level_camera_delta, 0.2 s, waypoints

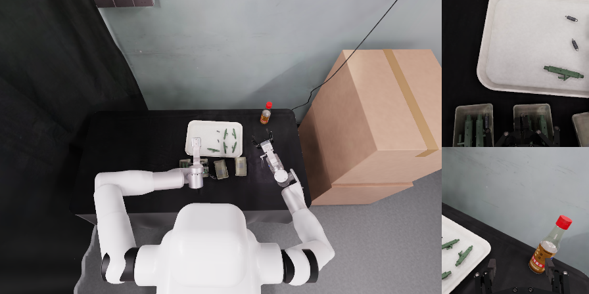R 218 1067 601, -30 10 95, 88 -35 31, 71. L -97 1150 478, -5 81 58, 100 0 8, 4. Camera 1184, 1 90 45, 100 -1 0

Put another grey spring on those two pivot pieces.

R491504497484504499493 L500498501501500500515
